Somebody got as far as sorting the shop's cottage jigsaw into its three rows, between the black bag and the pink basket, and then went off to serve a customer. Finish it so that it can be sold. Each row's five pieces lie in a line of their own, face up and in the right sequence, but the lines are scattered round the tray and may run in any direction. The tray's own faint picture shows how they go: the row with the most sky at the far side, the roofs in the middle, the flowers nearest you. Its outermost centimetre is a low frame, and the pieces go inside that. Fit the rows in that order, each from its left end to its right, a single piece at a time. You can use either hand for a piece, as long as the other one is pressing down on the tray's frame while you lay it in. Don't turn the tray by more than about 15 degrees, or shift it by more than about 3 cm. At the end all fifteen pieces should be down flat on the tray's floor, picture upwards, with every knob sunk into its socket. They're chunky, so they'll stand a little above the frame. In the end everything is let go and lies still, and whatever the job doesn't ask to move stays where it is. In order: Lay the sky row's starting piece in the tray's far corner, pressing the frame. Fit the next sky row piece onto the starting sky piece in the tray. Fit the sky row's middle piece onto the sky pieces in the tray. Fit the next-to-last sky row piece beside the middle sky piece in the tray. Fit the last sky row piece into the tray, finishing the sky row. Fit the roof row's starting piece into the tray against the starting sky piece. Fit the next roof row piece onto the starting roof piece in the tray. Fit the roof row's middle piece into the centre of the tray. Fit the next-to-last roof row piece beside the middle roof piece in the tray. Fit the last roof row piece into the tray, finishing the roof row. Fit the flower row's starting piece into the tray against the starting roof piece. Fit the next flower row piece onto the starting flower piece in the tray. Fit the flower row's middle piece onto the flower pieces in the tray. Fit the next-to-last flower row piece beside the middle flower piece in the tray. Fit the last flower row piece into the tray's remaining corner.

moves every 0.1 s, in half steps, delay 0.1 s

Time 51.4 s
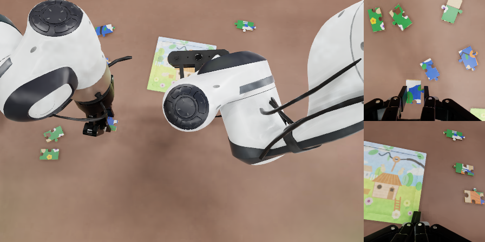C571 R517715342516589544599484496000e580570282 L461703321503600494522505597030e391556274

L559524596503574508490
L565526598503578508490
L565526603503580508490
L567526603503580508490
L566528605503580508490
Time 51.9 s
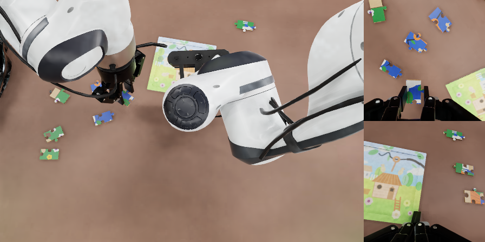C571 R517715342516589544599484496000e580570282 L470702337500600495565504576030e398562282

L567530603501580507490
L564532600501578507490
L562534599503576508490
L558536595503570508490
L556538589503566508490
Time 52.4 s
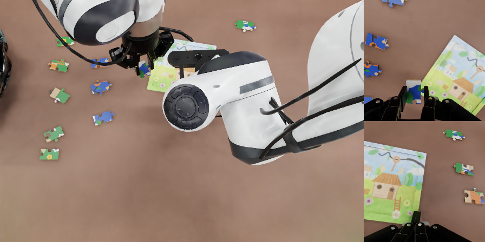C571 R517715342516589544599484496000e580570282 L480702354498600497594503534030e404571291

L553540582503560508490
L549542575503556508490
L542544568501548507490
L536546561501542507490
L529546551502532505490
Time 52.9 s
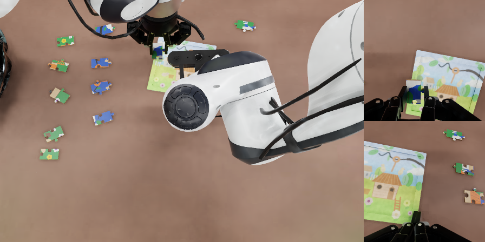C571 R517715342516589544599484496000e580570282 L488704365497600499600503497030e409580299

L524546544504526506490
L518544533504518506490
L512542526503512508490
L507536519501508507490
L504532515501506507490
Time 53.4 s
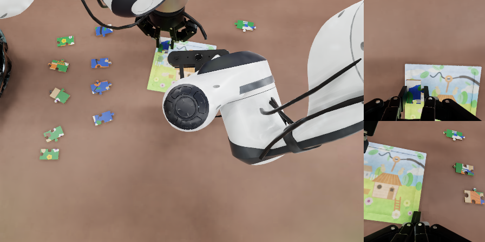C571 R517715342516589544599484496000e580570282 L491707371497600500599503484030e411586302

L502530514502504505490
L501528512502502505490
L501528512504502506490
L501528512504502506490
L502528510504502506490
L502528510502502505490
L502528510502502505490
L501528512502502505490
L501528512502500505490
L501528512502500505490
L502528510502500505490
L502528510502500505490
L502528510502502505490
L500532509502500505490
L500536509502500505490
L500538509502500505490
L500540509502500505490
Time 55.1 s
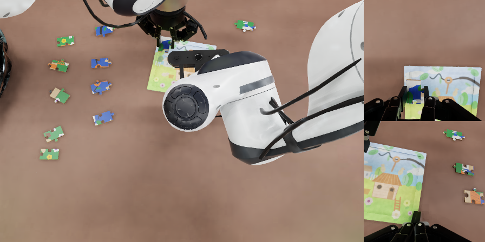C571 R517715342516589544599484496000e580570282 L491708371497600499598503482030e411587303

L502540510504500506490
L502540510504500506490
L503538512504500506490
L503536512504500506490
L505532513505500504490
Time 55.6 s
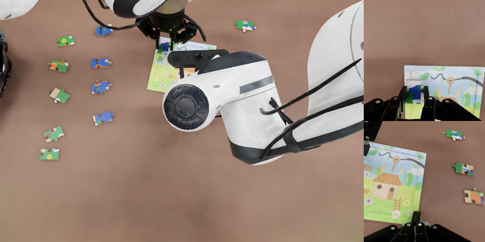C571 R517715342516589544599484496000e580570282 L491709371496600499598504482030e412588303

L505532513505500504490
L505530513505500504490
L505530513505500504490
L505530513505500504490
L505530513505500504490
L505530513505500504490
L506528511
L507522508
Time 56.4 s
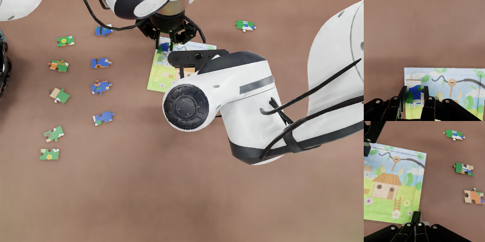C571 R517715342516589544599484496000e580570282 L491711372495600500598505481030e412589304

L506512505
L503502503
L499494502
L498490499
L496492498
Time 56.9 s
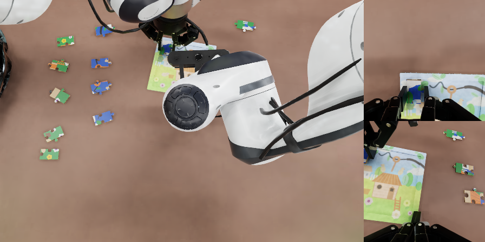C571 R517715342516589544599484496000e580570282 L492714373494600500598506482030e413592305

L495494496
L495494496
L495494496
L495494496
L495494496
L495494496
L495496496
L495498496
L495498496
L497500497
L497500497
L497500497
L497500497
L497500497
L497500497
L495500496
L495500497
L495500497
L496500498
L496500498
L496500498
L496500498
L496500498
L496500498
L496500498
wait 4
L498498499500500500514
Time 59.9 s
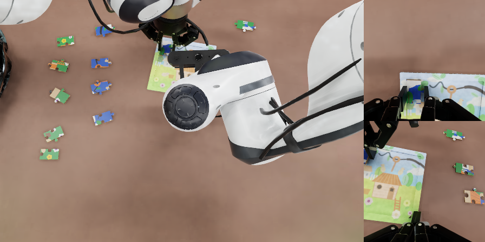C571 R517715342516589544599484496000e580570282 L492715372494600500598506483030e413592305

L498498499500500500509
L498498499500500500509
hold
hold
hold
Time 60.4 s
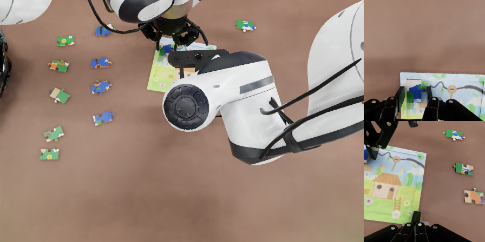C571 R517715342516589544599484496000e580570282 L492714372494600500598506483039e413592305

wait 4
L502494501
L502486501
L502476501
L500470500
L499468497
L497468497
